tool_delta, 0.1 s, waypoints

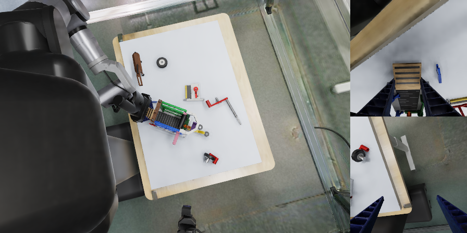R 47 843 -238, 20 96 20, -4 21 -98, 103. L -114 977 179, 24 97 -8, 34 0 94, 47. Camera 995, 0 99 17, 100 0 0

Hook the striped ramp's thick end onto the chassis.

R501499500500500500501 L497499497500500500457
